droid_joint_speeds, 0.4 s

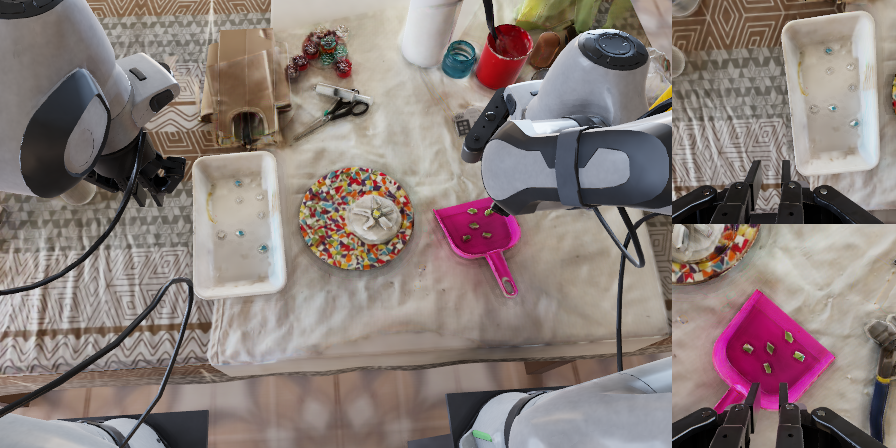R joints 12 -14 -16 -164 -7 149 -50, 356 -312 110, 0 1 -100, 79 -61 0, 19. L joints -14 -29 1 -159 1 130 -11, 346 222 206, 0 1 -100, -6 -100 -1, 21. Camera -3 -2 863, 41 -5 -91, -6 -100 2

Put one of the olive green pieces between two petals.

[0.15, 0.38, -0.16, -0.06, 0.10, 0.43, -0.64, 0.78, 0.00, 0.00, 0.00, 0.00, 0.00, 0.00, 0.01, 0.76]
